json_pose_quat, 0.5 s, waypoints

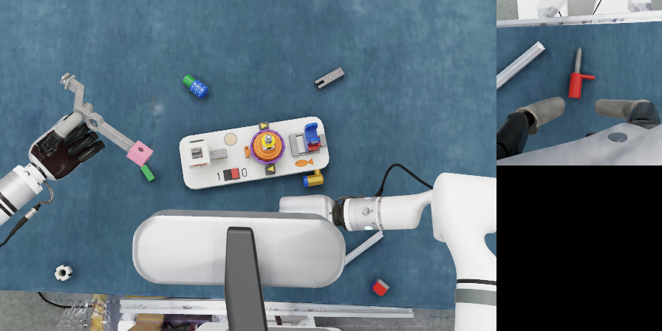R 207 -52 75, -49 10 -87, 11 99 6, 29, tips -2 93 126, -16 118 151, -14 79 81, -30 80 71, -46 83 61. L 411 316 291, 51 -48 72, 64 -34 -68, 9, tips -2 95 116, 20 108 143, 18 80 82, 34 81 71, 54 79 71. Camera 199 41 1120, 15 0 -99, 1 -100 0
{"right": {"position": [0.207, -0.052, 0.075], "rotation": [0.254, -0.044, -0.965, -0.041], "gripper": 0.029, "thumb": [-0.002, 0.093, 0.126], "index": [-0.016, 0.118, 0.151], "middle": [-0.014, 0.079, 0.081], "ring": [-0.030, 0.080, 0.071], "little": [-0.046, 0.083, 0.061]}, "left": {"position": [0.411, 0.316, 0.291], "rotation": [0.447, -0.115, 0.358, -0.811], "gripper": 0.009, "thumb": [-0.002, 0.095, 0.116], "index": [0.020, 0.108, 0.143], "middle": [0.018, 0.080, 0.082], "ring": [0.034, 0.081, 0.071], "little": [0.054, 0.079, 0.071]}}

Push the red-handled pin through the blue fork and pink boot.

{"right": {"position": [0.205, -0.054, 0.069], "rotation": [0.275, -0.059, -0.959, -0.040], "gripper": 0.034, "thumb": [-0.001, 0.094, 0.125]}, "left": {"position": [0.411, 0.316, 0.290], "rotation": [0.446, -0.115, 0.358, -0.812], "gripper": 0.000, "thumb": [-0.002, 0.094, 0.117], "index": [0.020, 0.107, 0.143]}}
